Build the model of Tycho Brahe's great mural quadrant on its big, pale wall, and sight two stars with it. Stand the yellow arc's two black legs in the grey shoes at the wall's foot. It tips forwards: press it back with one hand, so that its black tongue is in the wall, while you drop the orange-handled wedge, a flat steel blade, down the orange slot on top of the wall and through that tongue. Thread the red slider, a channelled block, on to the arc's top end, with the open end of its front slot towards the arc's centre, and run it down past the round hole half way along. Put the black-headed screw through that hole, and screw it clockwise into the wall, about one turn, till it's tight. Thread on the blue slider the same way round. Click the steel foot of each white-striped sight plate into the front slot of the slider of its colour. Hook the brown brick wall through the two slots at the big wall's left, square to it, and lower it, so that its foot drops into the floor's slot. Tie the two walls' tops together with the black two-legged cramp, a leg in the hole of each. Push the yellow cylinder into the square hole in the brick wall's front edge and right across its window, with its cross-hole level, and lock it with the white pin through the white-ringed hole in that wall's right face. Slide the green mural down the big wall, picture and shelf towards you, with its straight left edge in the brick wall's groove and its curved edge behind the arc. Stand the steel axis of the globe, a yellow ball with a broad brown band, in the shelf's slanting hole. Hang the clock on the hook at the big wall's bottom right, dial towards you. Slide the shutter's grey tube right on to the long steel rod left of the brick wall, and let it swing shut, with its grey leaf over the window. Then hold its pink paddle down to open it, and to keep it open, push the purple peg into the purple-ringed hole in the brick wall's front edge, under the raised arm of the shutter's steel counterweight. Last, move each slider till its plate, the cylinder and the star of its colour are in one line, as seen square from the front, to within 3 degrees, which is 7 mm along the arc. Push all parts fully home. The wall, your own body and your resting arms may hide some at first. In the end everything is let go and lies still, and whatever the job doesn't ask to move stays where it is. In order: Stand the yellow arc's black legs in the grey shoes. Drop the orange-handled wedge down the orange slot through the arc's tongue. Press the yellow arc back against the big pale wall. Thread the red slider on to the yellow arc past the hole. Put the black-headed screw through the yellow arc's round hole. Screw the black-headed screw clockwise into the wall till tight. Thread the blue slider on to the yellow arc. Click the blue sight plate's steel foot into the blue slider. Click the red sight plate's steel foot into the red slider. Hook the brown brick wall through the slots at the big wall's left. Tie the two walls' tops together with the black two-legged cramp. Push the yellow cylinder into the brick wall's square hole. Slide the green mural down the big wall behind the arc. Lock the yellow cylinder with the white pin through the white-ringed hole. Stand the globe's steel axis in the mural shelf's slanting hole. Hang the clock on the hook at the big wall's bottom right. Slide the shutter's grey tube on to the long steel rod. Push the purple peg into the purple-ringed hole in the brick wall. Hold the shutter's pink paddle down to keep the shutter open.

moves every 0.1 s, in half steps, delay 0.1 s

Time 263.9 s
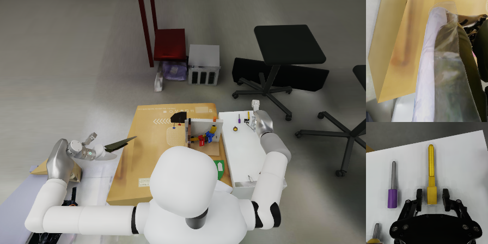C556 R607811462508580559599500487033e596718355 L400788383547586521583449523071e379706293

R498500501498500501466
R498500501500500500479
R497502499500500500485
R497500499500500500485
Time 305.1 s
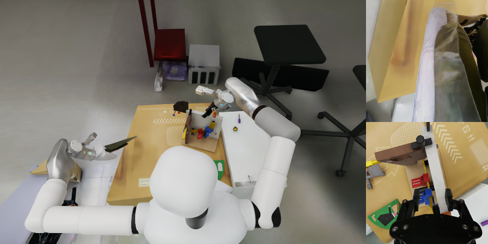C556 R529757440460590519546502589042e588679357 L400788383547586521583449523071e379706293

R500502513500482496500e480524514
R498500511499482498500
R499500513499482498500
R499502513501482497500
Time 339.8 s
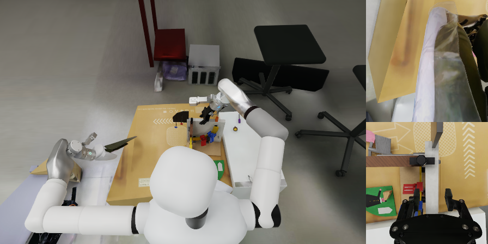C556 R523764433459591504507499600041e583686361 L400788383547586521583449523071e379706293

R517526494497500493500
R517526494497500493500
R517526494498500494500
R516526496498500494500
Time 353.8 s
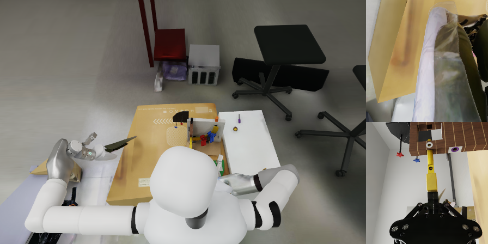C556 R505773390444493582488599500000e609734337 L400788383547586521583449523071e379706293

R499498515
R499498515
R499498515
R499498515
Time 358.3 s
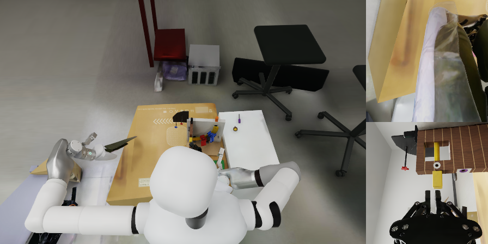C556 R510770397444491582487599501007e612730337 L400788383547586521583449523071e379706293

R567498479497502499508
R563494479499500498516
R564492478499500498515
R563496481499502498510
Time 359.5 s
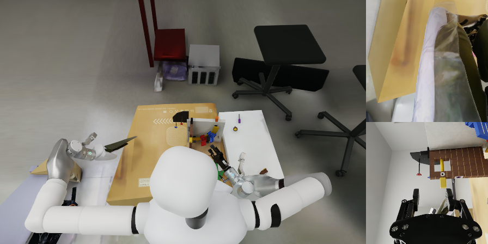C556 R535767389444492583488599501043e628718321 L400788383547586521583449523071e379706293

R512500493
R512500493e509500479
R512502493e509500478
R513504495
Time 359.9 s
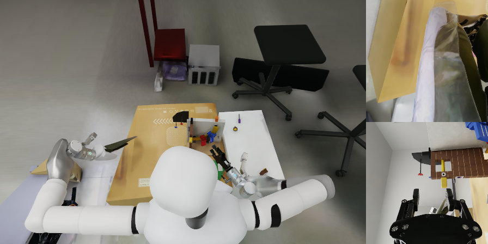C556 R537766388444492582488599501043e629717319 L400788383547586521583449523071e379706293

R507502495
R503502497
hold
hold
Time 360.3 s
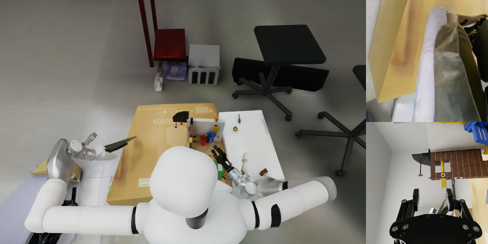C556 R538767388444493583488599500043e630717318 L400788383547586521583449523071e379706293

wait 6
R501502504498502501500e498502501
R506508517495506498500e499502503
R514518533491512493500e499502503
R523524549488518490500e499502503
R528530558482522487500e498502505
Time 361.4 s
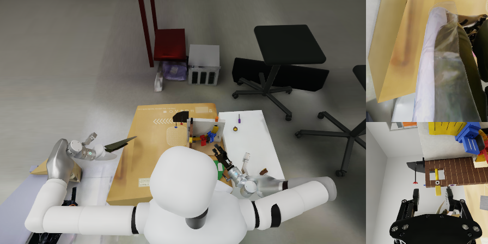C556 R542771394451501587493600494043e630717318 L400788383547586521583449523071e379706293

R532536558477524485500e498502505
R536538557472524487500e498500505
R536540551468524489500e498500505
R533542541463522488500e498502505
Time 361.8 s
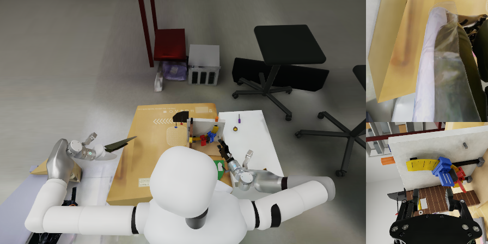C556 R550781405470526592501596473043e629717318 L400788383547586521583449523071e379706293

R525542527460518491500e496502506
R517540511457514495500e498502505
R507536495457510495500e496502506
R494526483457506499500e496502508
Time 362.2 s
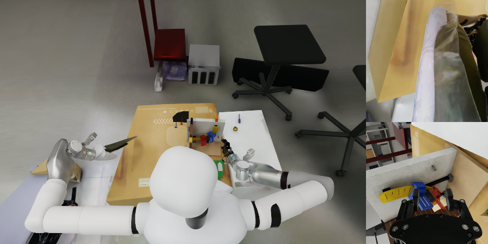C556 R555791408482556581503582443043e629717319 L400788383547586521583449523071e379706293

R482520470458500501500e496502508
R474508465461496504500e498502505
R468500461465494504500e496502506
R466494459470492505500e496502506
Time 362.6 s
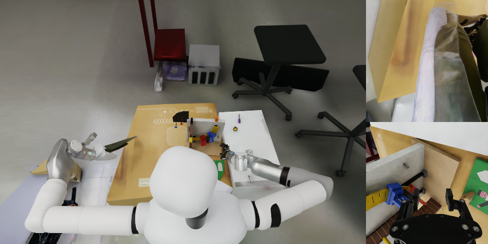C556 R551795399480578560503561421043e629718320 L400788383547586521583449523071e379706293

R464490462472490506500e498502505
R469486469479490508500e499502503
R476488477485492506500e498502501
R487494483493494503500e498500501
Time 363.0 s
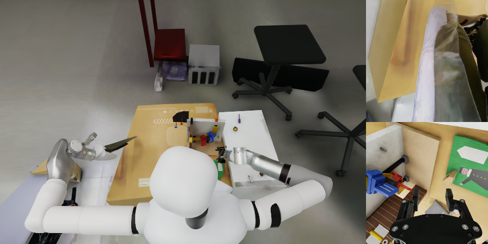C556 R545793392473586544506547412043e628718321 L400788383547586521583449523071e379706293

R494496496e500500500
hold
hold
hold
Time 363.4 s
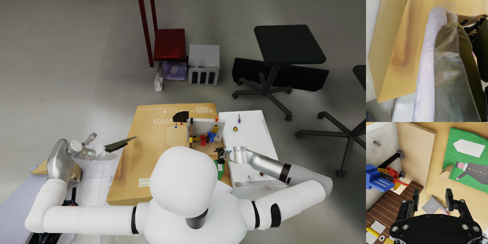C556 R545793391472586543507547412043e627719322 L400788383547586521583449523071e379706293

hold
R500508504495502498500e493508509
R497526514485506495500e476528528
R484546519472508493500e456554548
R466554513464508494500e437570555
R450550504461508500500e427576551
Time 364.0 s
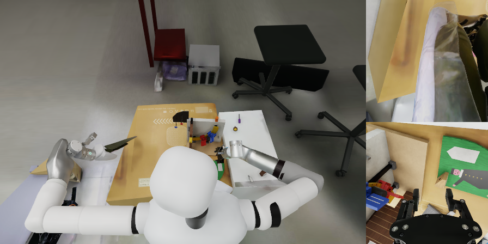C556 R544801393480594528504529405043e621726328 L400788383547586521583449523071e379706293

R444540493465504504500e431566539
R454526492476502505500e452544525
R475510496489500504500e476520511
R491502499
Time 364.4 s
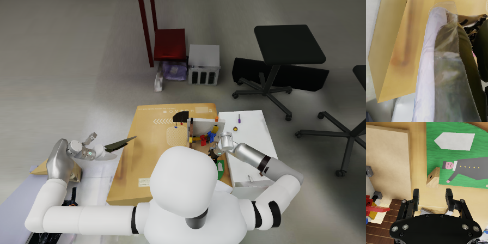C556 R536807392478597511503512401043e612736334 L400788383547586521583449523071e379706293

hold
hold
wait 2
R496520501
R493534505
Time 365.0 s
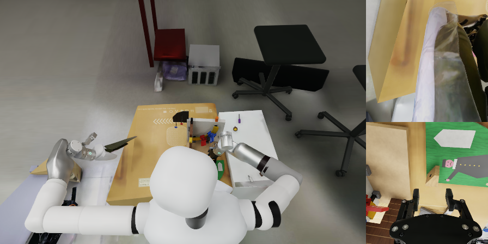C556 R536808393477597512502513401043e611737334 L400788383547586521583449523071e379706293

R494534500
R493528498
R493526498
R493522498
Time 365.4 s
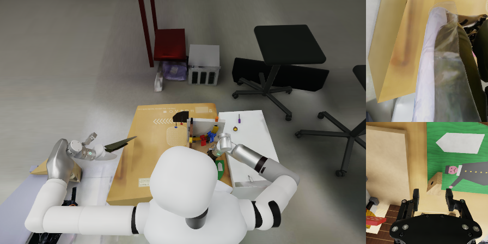C556 R535814393477597512502512401043e609739334 L400788383547586521583449523071e379706293

R495518498
R497514499
R497514499
R497514499
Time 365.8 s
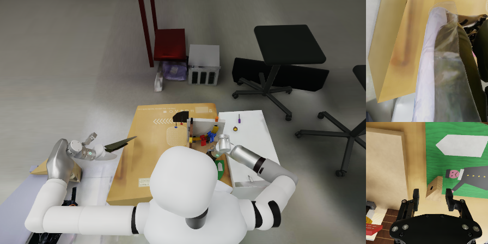C556 R534816394477597512502512401043e608740334 L400788383547586521583449523071e379706293

R497514497e496498506
R497514497e496498506
R499506503
R500500504
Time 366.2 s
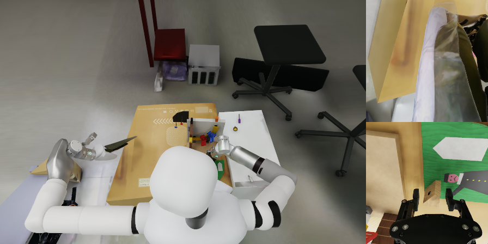C556 R534819393477597511502512401043e607740334 L400788383547586521583449523071e379706293

hold
R499500503500500500460
R498500501500500500460
R498500501500500500469
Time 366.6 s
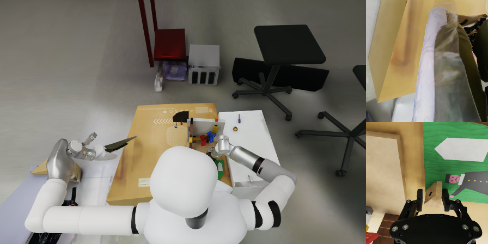C556 R534819393477597511502512401026e607740335 L400788383547586521583449523071e379706293

R498498501499500498475
R498498501499500498475
R498500501500500500475
hold
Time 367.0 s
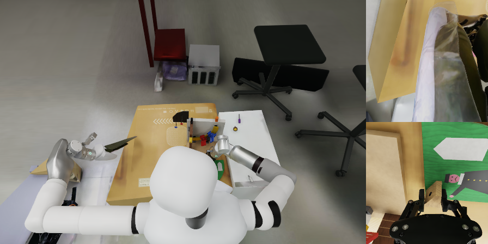C556 R534819393478597511502511401026e607740335 L400788383547586521583449523071e379706293

hold
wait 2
R502472499
R502444499
R500428506504500500490
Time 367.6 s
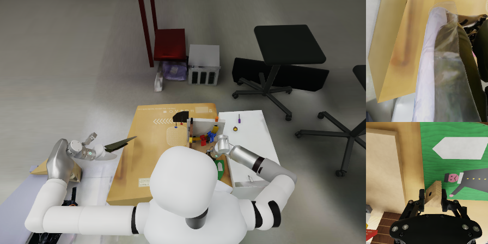C556 R534814392478597509502510401024e608739335 L400788383547586521583449523071e379706293

R499428509504500500477
R494432513515500501477
R491434522528500500477
R491438521536500499490e528476489
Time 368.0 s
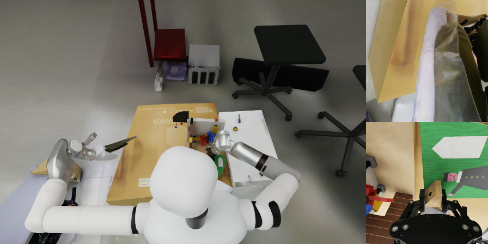C556 R533801395478596520502521402024e611735335 L400788383547586521583449523071e379706293

R491440521539502500490e527476488
R490442519540500500490
R490442519540500500490
R488446513538500499490
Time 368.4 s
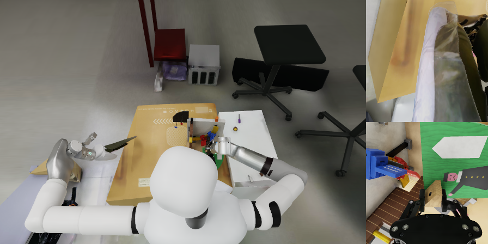C556 R531788401479585548500549413024e615732333 L400788383547586521583449523071e379706293

R488448513536500499490
R487446516538500499490
R487446516538500499490e506494498
R486448514536500499490e503494501
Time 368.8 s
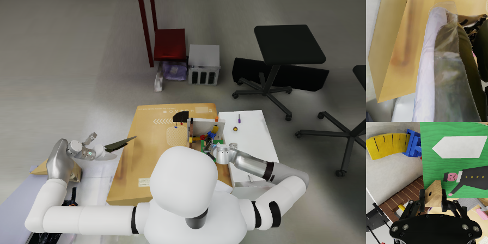C556 R528777405480568570499572430024e616732331 L400788383547586521583449523071e379706293

R489444517539500500490
R487444518539502500490
R487448516538502499490
R484448515538500499490
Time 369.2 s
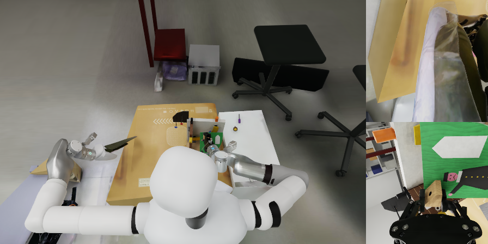C556 R526764410482545588499589454024e616733331 L400788383547586521583449523071e379706293

R483448513536500499490
R484450515536500499490
R485448516539502500490
R485450518539502500490
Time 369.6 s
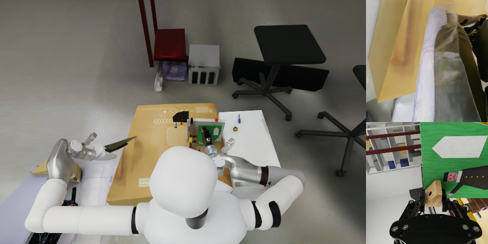C556 R524752414483517597499598482024e613736332 L400788383547586521583449523071e379706293

R485452516536500499490e480530497
R486466520530502500490e479532495
R488480526522502500490
R489492523513500500490
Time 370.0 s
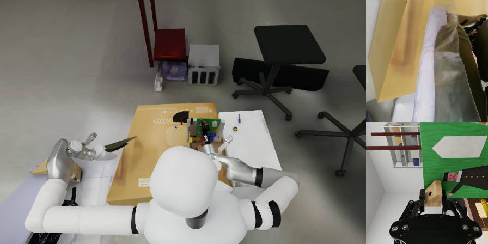C556 R521745418483496599499600504024e609740332 L400788383547586521583449523071e379706293

R494502517
R494504513e488520492
R495502510e489524487
R499506509
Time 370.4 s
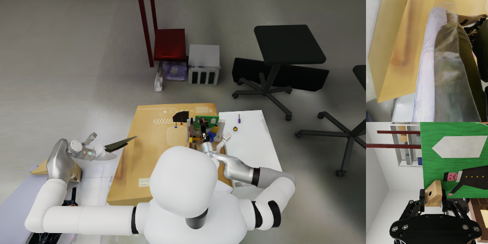C556 R520745421483494598500600507024e607742332 L400788383547586521583449523071e379706293

R497506510
R497504510
R498500505
Re496508495
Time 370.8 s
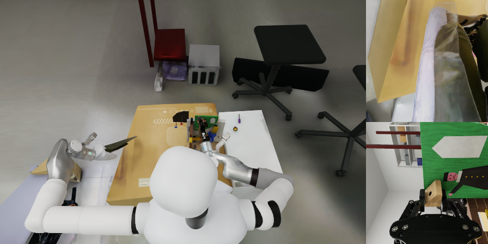C556 R520747422483494598500600506024e606744332 L400788383547586521583449523071e379706293

R501496502e496508495
hold
hold
hold
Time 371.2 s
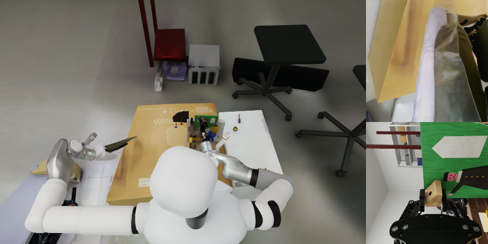C556 R520746422483494598500600506024e605745331 L400788383547586521583449523071e379706293

R499502509497502503490
R496506517494504502490
R494508519494504502490
R494504519495502504490
R496508512
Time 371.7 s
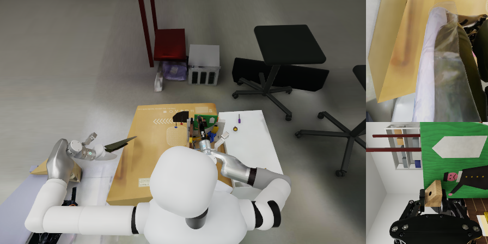C556 R519749426485498599498600502024e603746332 L400788383547586521583449523071e379706293

R496510506500500504490e488520490
R496516501e488522485
R498518501
R498514501
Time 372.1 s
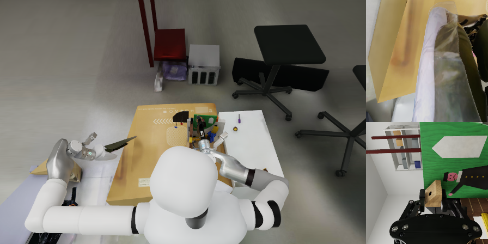C556 R518752426485498599496600502024e602748331 L400788383547586521583449523071e379706293

R498512501
R498512501
R498514501
R498514501
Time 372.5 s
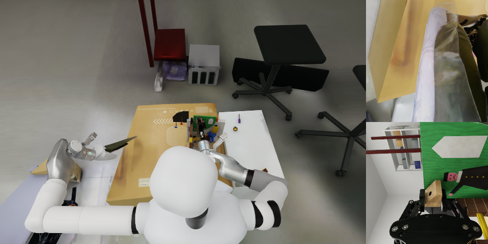C556 R518753427485497599496600502024e601749330 L400788383547586521583449523071e379706293

R500510500e495510491
Re495510491
hold
hold
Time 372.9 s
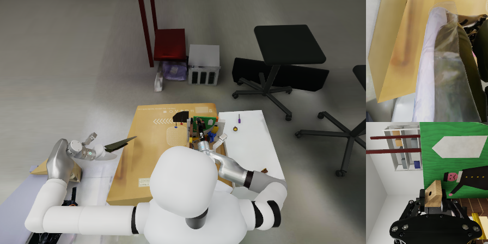C556 R518755427485498599496600502024e600751329 L400788383547586521583449523071e379706293

hold
R497508499
R497518499
R497524499501502502490
R497526499
